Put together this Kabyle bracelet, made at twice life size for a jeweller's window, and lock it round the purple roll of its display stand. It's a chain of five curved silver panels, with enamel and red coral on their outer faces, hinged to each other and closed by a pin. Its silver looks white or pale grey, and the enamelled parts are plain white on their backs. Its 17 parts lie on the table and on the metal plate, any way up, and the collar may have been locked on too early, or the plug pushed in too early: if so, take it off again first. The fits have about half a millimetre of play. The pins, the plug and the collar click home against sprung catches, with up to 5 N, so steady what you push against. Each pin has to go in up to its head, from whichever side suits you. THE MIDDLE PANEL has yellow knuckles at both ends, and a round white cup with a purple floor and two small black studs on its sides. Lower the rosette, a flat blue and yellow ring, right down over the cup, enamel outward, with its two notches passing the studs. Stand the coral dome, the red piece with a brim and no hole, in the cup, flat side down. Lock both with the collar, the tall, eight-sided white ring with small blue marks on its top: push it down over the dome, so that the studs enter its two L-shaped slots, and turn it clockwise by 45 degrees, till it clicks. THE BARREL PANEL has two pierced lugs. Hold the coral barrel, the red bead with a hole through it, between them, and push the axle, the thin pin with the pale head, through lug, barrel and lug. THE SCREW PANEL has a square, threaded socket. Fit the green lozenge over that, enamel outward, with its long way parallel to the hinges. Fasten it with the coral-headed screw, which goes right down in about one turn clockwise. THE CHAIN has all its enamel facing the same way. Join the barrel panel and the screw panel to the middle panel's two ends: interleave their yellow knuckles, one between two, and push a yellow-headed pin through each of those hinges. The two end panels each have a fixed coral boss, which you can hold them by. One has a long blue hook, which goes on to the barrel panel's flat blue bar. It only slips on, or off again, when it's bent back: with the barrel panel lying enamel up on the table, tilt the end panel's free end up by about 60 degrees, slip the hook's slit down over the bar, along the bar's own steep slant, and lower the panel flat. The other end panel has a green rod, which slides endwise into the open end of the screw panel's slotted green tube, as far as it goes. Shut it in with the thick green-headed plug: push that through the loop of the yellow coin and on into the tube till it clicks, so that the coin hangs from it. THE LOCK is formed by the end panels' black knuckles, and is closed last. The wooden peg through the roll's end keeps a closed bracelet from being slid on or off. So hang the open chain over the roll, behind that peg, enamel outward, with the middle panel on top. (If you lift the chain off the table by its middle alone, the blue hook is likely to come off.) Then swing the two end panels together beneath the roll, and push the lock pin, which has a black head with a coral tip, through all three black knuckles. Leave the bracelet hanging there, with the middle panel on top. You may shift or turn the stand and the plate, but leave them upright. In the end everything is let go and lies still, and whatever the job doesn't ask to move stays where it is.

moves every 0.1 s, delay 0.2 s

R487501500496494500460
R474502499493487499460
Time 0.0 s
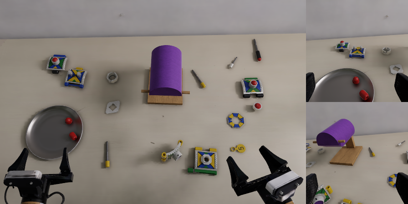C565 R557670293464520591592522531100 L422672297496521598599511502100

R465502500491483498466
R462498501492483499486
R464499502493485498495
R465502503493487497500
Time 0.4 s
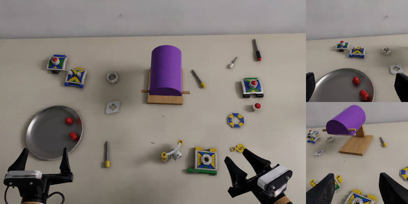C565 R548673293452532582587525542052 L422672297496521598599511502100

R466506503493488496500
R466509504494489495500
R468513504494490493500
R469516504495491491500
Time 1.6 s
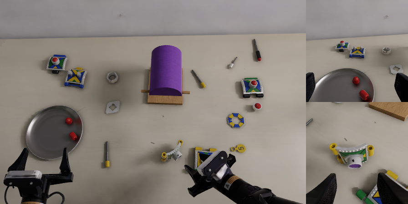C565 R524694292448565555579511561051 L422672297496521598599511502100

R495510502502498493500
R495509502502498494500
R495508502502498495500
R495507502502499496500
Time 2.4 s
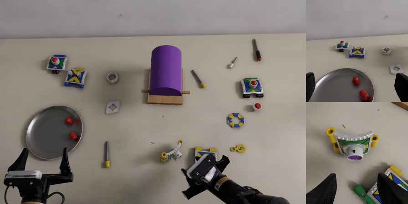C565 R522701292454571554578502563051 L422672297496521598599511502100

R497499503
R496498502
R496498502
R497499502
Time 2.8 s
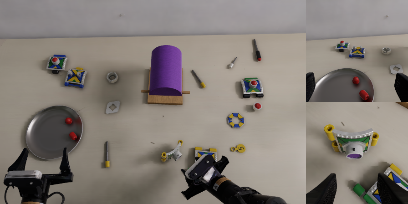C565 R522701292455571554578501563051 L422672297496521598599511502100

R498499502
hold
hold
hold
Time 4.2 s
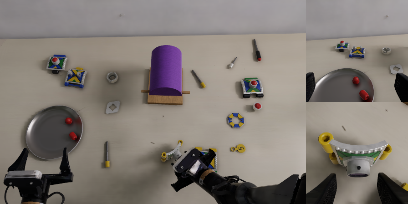C565 R514710299455571554576498565051 L422672297496521598599511502100

R500500503
R501499502
R501500502500501501460
R502500502500501501460
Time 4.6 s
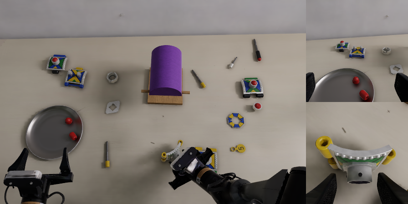C565 R514710300455571554576499565051 L422672297496521598599511502100

R501499501500500501463
R501500500500500501471
R501500500500500500471
R502500500500500500471
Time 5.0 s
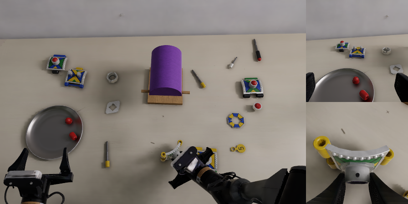C565 R514710300454570554576499565029 L422672297496521598599511502100

R502489500
R502478500
R501469499
R501465500
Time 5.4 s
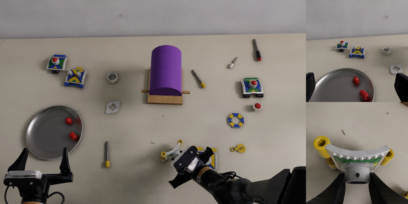C565 R514708300454570554576499565029 L422672297496521598599511502100

R499475500
R498486500
R497494500
R496495500
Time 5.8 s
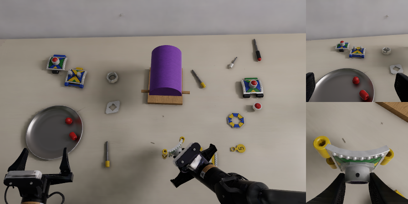C565 R515700300455571554576499565029 L422672297496521598599511502100

R496495501
R496494501
R496495501
R498497501
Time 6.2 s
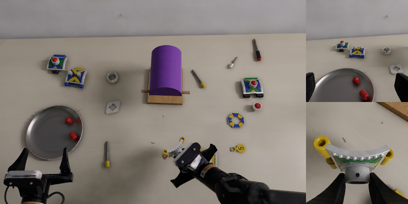C565 R514700300454571554576499565029 L422672297496521598599511502100

hold
hold
hold
R495501498494503503490
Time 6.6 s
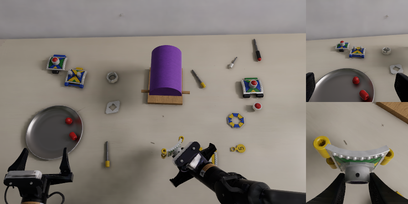C565 R514699300454570554576500565029 L422672297496521598599511502100

R490502496487506506490
R487502495481509508490
R487503494479510508490
R488504493478510507490
R489504492478510506490
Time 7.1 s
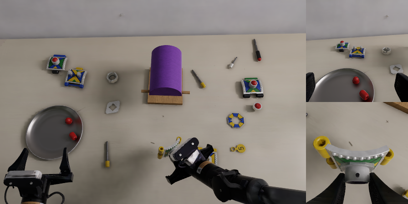C565 R510698299452574547581516557029 L422672297496521598599511502100

R491504492478511504490
R493503492478511504490
R495503492477512502490
R496502493477512501490
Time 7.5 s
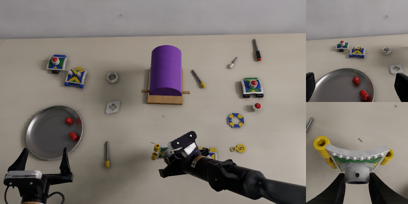C565 R506698298450580535584535541029 L422672297496521598599511502100

R500501493478513499490
R503501494479513498490
R504502494479513497490
R504503494478513496490
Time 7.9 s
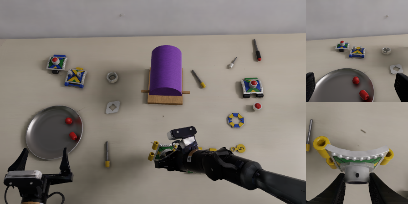C565 R505696296452585522588545518029 L422672297496521598599511502100

R504504493478513496490
R503505493478513497490
R503507493478513497490
R502508492477514497490
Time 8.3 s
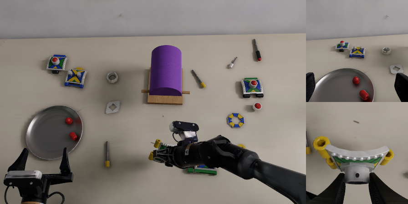C565 R505695296456589510590544495030 L422672297496521598599511502100

R501509491477514497490
R500510491477514498490
R499511491476514498490
R498511491476514498490
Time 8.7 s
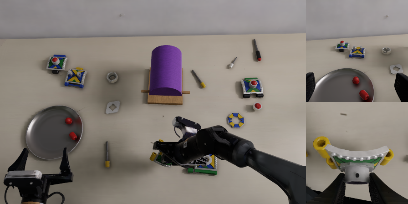C565 R505697294458591496588539473030 L422672297496521598599511502100

R497510490476513499490
R496509490476513499490
R495507491475513500490
R494506491475513500490
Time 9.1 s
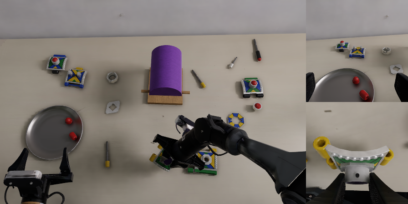C565 R504699294456588482582531452030 L422672297496521598599511502100

R493504492475513500490
R492503492475513501490
R492502494474513501490
R492502495474512502490
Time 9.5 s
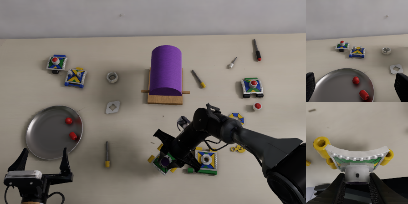C565 R502701293452582469574519435030 L422672297496521598599511502100

R494508495480509501490
R496513494486505501490
R498515493491503500490
R499513493493501500490
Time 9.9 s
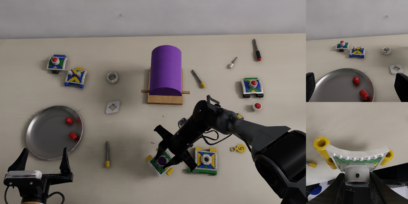C565 R500703294446574460565507424030 L422672297496521598599511502100

R499512494494501500490
R500512494495501500490
R500512495496501500490
R501512495497500500490
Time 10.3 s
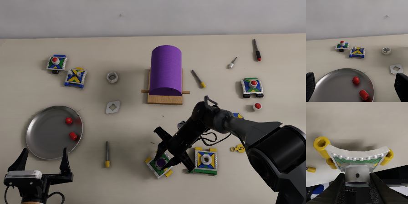C565 R499706294445572458564504424030 L422672297496521598599511502100

R502511494496500500490
R502508493496500499490
R502506493496500499490
R502504492496500499490
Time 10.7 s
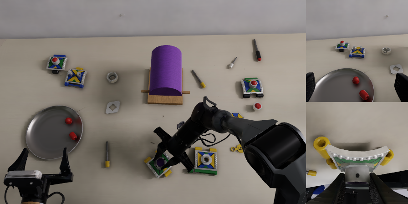C565 R499708294445572458564505424030 L422672297496521598599511502100

R502504492496500499490
R502504492496500499490
R502503493496500499490
R501502494
R501501495
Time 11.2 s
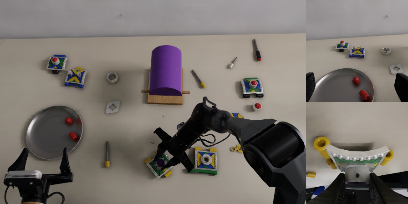C565 R499709294445572457564504423030 L422672297496521598599511502100

R501501496
R501501497
R501501498
hold
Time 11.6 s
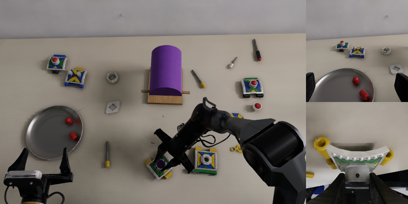C565 R499709293445571456564502423030 L422672297496521598599511502100

R501501499500500500522
R500501499500500500522
R501501500501500500518
R500501501
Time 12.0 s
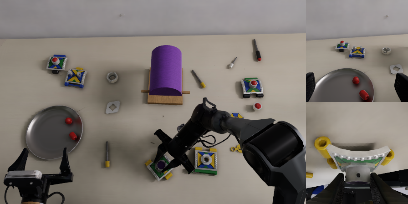C565 R500709292445571455564501423049 L422672297496521598599511502100

R507491507
R514481514
R521472519
R524467522
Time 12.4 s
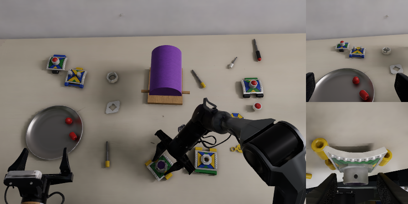C565 R501708293445570455563501423050 L422672297496521598599511502100

R517476516
R509486510
R503493505
R501495505
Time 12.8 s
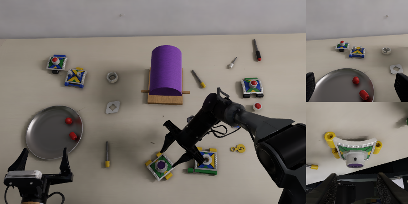C565 R507701297445570455564501423050 L422672297496521598599511502100

R501495505
R501495506
R501496505
R501498503
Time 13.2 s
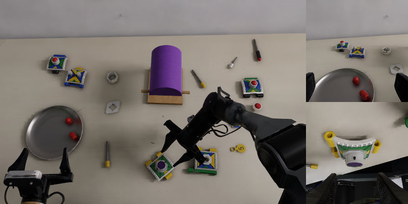C565 R507700298445570455564501423050 L422672297496521598599511502100

hold
hold
hold
R500502496504493498540
R500504492508486497540
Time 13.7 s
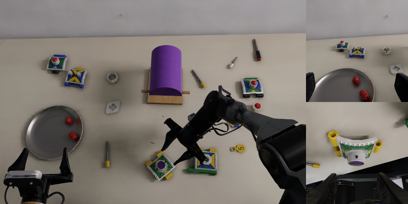C565 R507700298445571456564502423050 L422672297496521598599511502100

R500506489511481497529
R500507487513478497509
R500507489514478497500
R500507492514477498500
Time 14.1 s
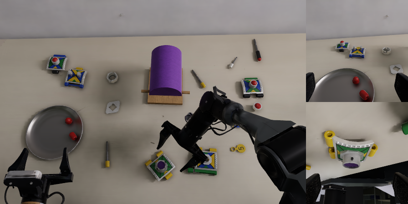C565 R508701296455576454576505435093 L422672297496521598599511502100

R499507495514477498500
R499506496515477498500
R498505497515478499500
R498505498515477499500
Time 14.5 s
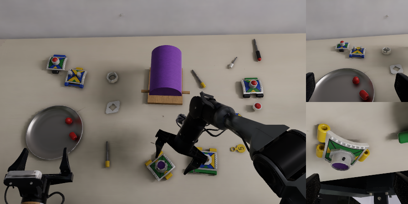C565 R508703293469584455589510456093 L422672297496521598599511502100

R497504499515477499500
R497504500515477499500
R496503501514477500500
R495502502514477500500
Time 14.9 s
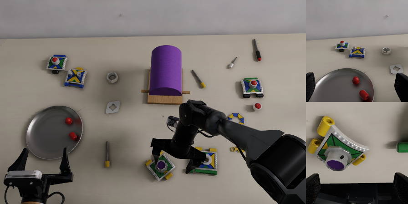C565 R508703291481590461597512481093 L422672297496521598599511502100

R494501503514476500500
R493500504515476500500
R492499504515476501500
R491498505515476501500
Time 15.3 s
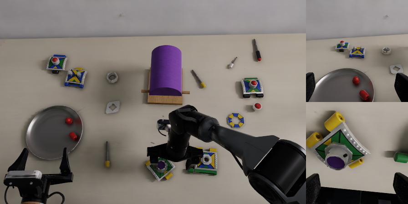C565 R508704291491595470599511507093 L422672297496521598599511502100

R489497505514476501500
R488496505514476501500
R486495505514476501500
R486495505514476501500
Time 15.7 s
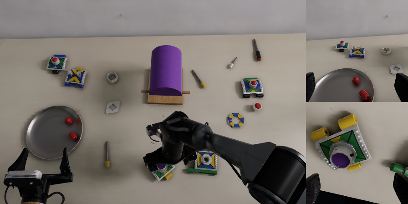C565 R506703292499598481594507532093 L422672297496521598599511502100

R484494506514476502500
R483493505514476502500
R486494504510483502500
R490497503506490502500
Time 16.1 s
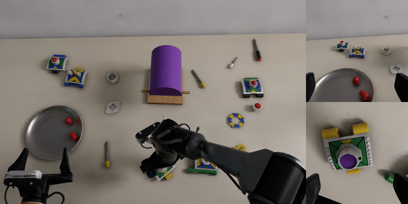C565 R503701293503600495584501555093 L422672297496521598599511502100

R493499502503495502500
R493499501502497502500
R494499501502497502500
R494499501502497502500
